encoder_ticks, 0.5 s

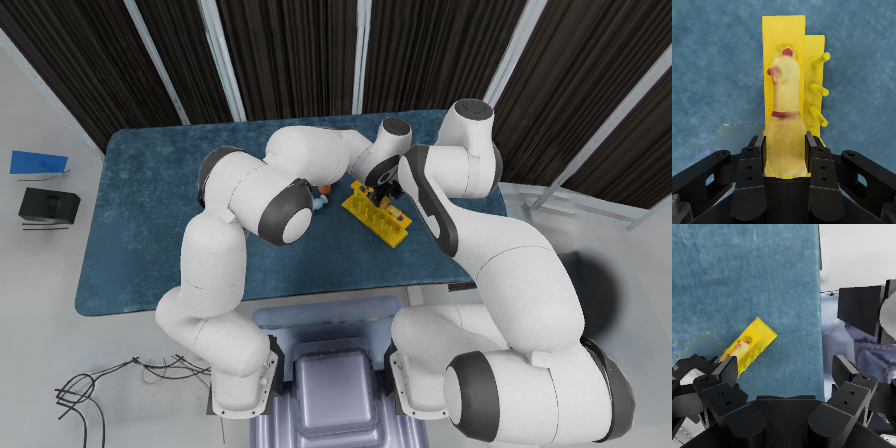R joints 0 -41 -1 -153 1 112 45, 328 -246 312, 0 2 -100, -100 1 0, 85. L joints -30 24 -11 -113 7 137 44, 464 -147 114, -1 1 -100, -71 70 1, 31. Camera -197 -6 1172, 47 0 -88, 0 -100 0
2051,1576,2042,302,2056,3321,2565,85,1708,2325,1918,757,2126,3605,2554,31

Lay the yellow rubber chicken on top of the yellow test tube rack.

2051,1576,2042,302,2056,3321,2565,85,1709,2308,1916,760,2121,3587,2557,85
